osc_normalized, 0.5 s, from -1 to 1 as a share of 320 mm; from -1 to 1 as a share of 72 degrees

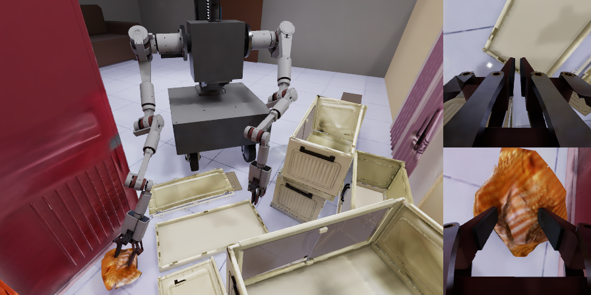R 690 -536 74, 31 -45 -84, -55 -80 23, 55. L 615 30 167, 6 -7 -100, -80 -61 0, 7. Camera 1217 -275 906, -80 20 -56, 25 97 0

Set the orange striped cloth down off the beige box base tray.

[0.007, -0.001, 0.007, -0.001, -0.004, 0.004, -0.99, 0.000, 0.000, 0.000, 0.000, 0.000, 0.000, -0.99]
